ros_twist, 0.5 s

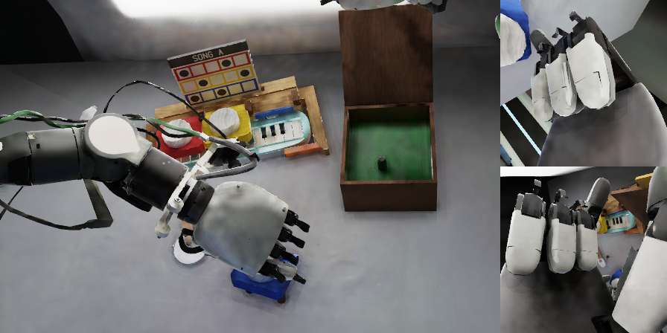R 664 -140 238, 45 3 -90, 6 -100 0, 42, tips 38 108 71, 42 40 77, 22 76 5, 36 77 -8, 48 76 -26. L 348 -1 52, -25 8 -97, -21 -98 -3, 56, tips 36 -108 67, 36 -25 70, 23 -70 6, 37 -68 -8, 51 -65 -21. Camera 6 -211 719, 56 29 -77, 20 -96 -22

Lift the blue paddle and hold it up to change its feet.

right_twist: {linear: {x: 0.000, y: 0.000, z: 0.000}, angular: {x: 0.00, y: 0.00, z: 0.00}}
right_gripper: {position: 0.049}
right_thumb: {thumb_x: 0.000, thumb_y: 0.000, thumb_z: 0.000}
right_index: {index_x: 0.000, index_y: 0.000, index_z: 0.000}
right_middle: {middle_x: 0.000, middle_y: 0.000, middle_z: 0.000}
right_ring: {ring_x: 0.000, ring_y: 0.000, ring_z: 0.000}
right_little: {little_x: 0.000, little_y: 0.000, little_z: 0.000}
left_twist: {linear: {x: 0.000, y: 0.001, z: -0.009}, angular: {x: 0.00, y: 0.01, z: -0.01}}
left_gripper: {position: 0.001}
left_thumb: {thumb_x: 0.001, thumb_y: 0.013, thumb_z: -0.002}
left_index: {index_x: 0.001, index_y: -0.011, index_z: -0.002}
left_middle: {middle_x: 0.000, middle_y: 0.000, middle_z: 0.000}
left_ring: {ring_x: 0.000, ring_y: 0.000, ring_z: 0.000}
left_little: {little_x: 0.000, little_y: 0.000, little_z: 0.000}
